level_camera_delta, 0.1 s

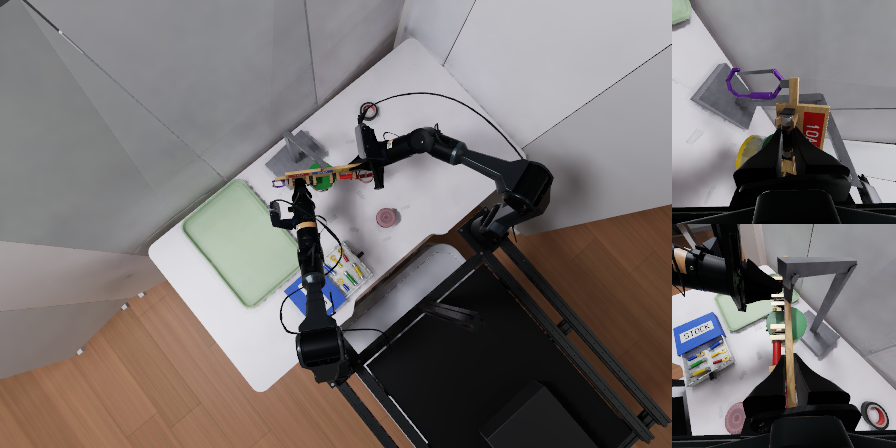R 49 1051 305, -74 66 -11, -15 0 99, 8. L -102 1068 261, -17 30 94, 4 -95 31, 13. Camera 1284, 0 99 14, 100 0 0

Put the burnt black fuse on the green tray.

R500500500500500500492 L502499493500500500487
